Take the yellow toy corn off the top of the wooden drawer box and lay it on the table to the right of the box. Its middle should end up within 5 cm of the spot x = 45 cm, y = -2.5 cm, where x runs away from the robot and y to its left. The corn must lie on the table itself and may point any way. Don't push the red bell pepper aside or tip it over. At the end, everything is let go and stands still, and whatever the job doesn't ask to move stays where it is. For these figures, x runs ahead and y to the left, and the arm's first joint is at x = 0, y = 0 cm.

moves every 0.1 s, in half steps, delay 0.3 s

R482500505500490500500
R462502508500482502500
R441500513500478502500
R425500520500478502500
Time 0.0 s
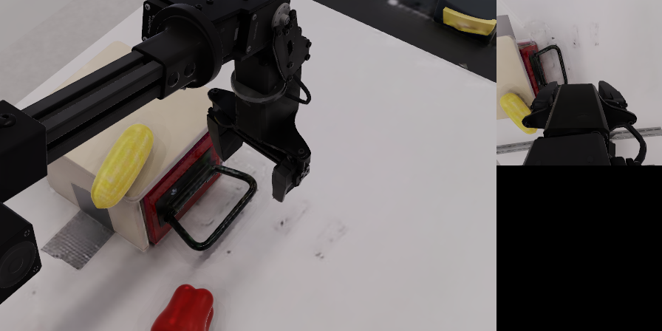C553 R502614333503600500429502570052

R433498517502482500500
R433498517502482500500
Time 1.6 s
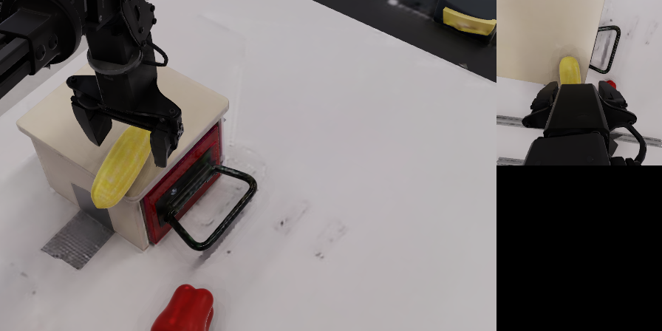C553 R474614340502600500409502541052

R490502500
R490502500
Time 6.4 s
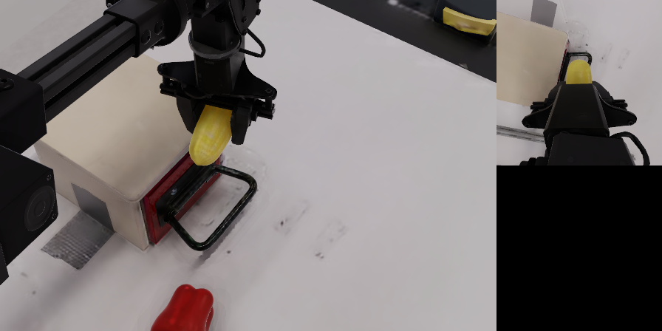C553 R493614345501600502406501534029

R569530509
R565538509
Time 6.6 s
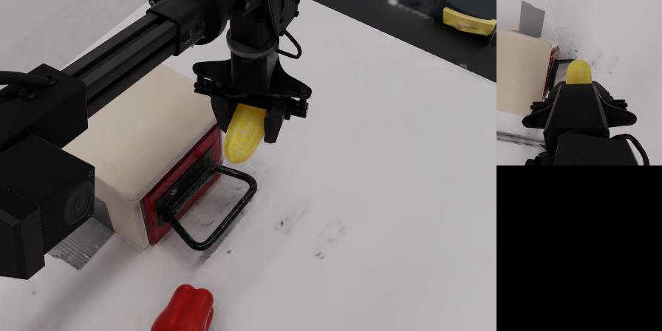C553 R502616347502600502406501534029

R564546507
R558550505
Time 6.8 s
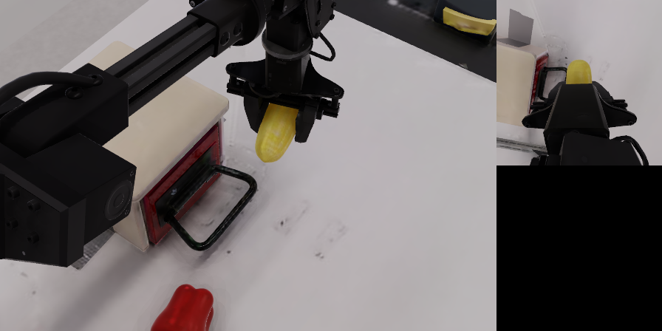C553 R509618348502600502406501534029

R548560506
R540568506
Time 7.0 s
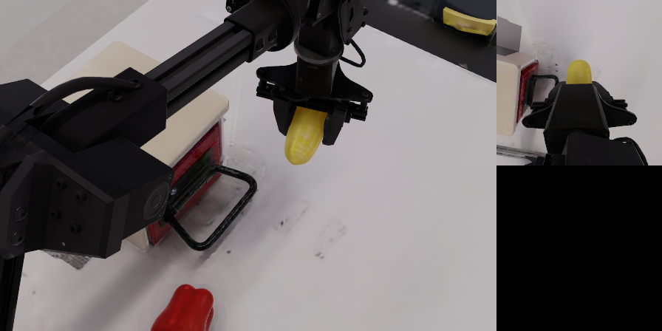C553 R515621350502600502406501534029

R532566504
R524566503
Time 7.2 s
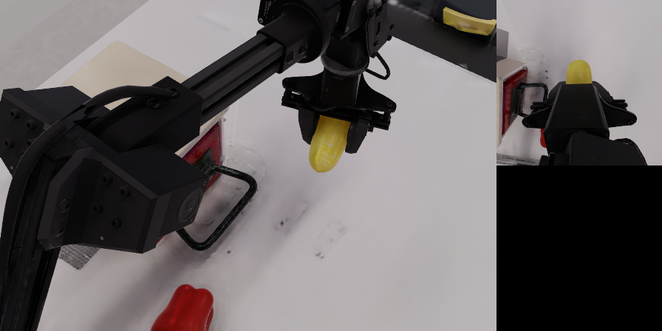C553 R521625350501600501406501535029

R516560501
R510552502
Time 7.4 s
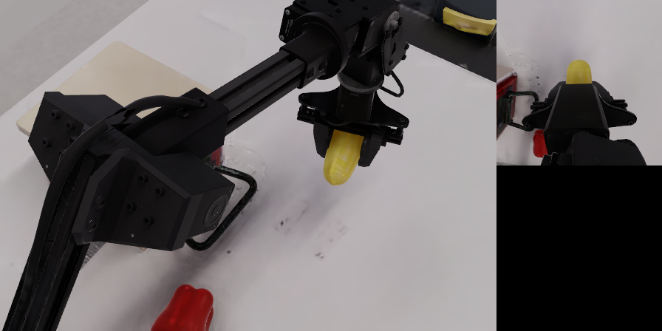C553 R524631351501600500406501535029

R506534500
R502528500
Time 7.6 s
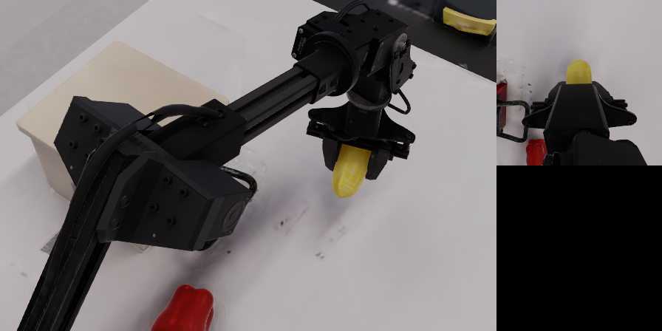C553 R527637351501600500406501535029

R502526502
R500528500
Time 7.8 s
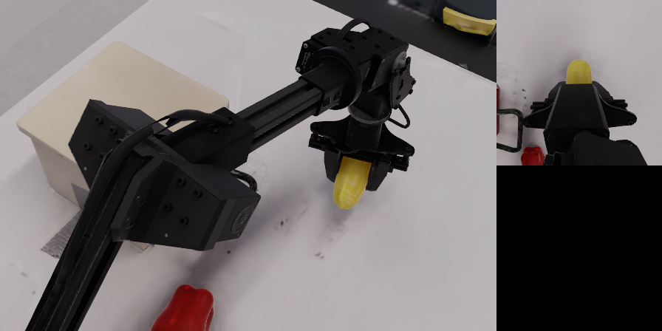C553 R527642351500600500406500535029

R500526498
R502520500
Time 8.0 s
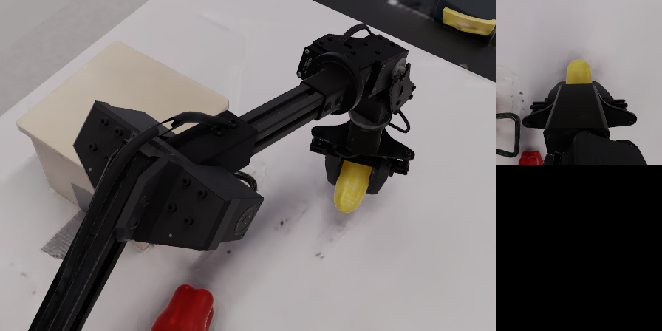C553 R528643352501600500406501535029

R500520500
R500522498
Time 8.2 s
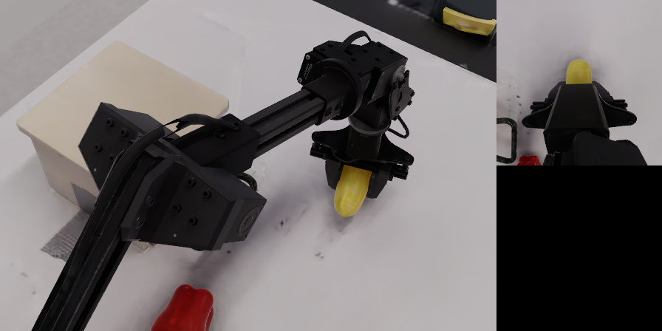C553 R528645352501600501406501535029

R500520500
R500514500
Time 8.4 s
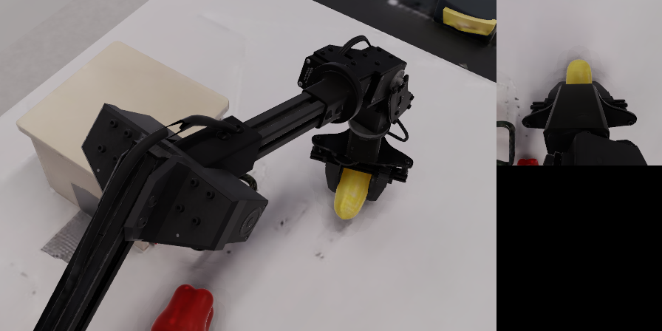C553 R528647352501600501406501535029

R500508500
R500506498
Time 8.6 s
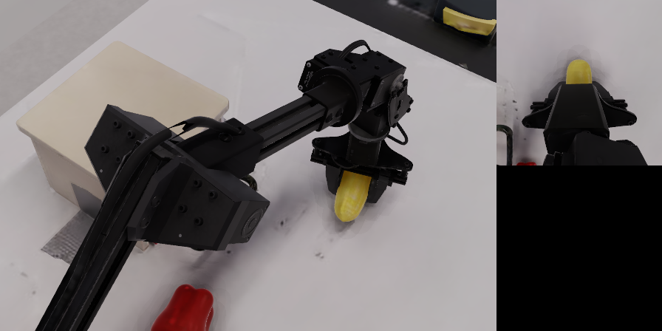C553 R529648352501600501406501535029

R500504500
R500506500
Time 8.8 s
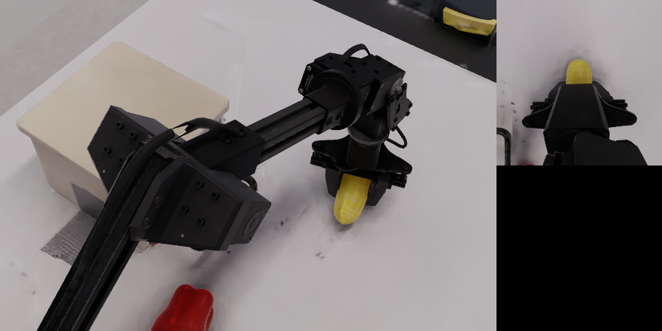C553 R529649352501600501406501535029

R498504500
R500504500
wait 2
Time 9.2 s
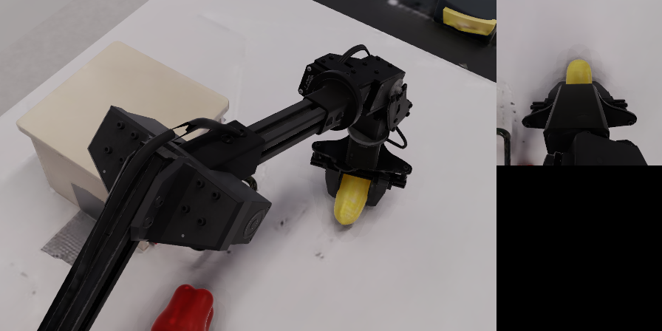C553 R529649352501600501406501535029

R498502498500500500524
R500502500500500500524
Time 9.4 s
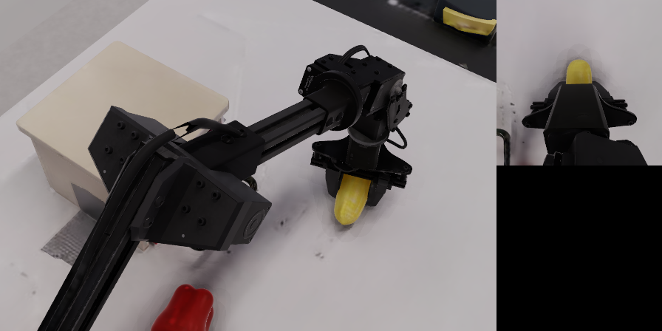C553 R529650352501600501406501535029

R498500498498500502516
hold
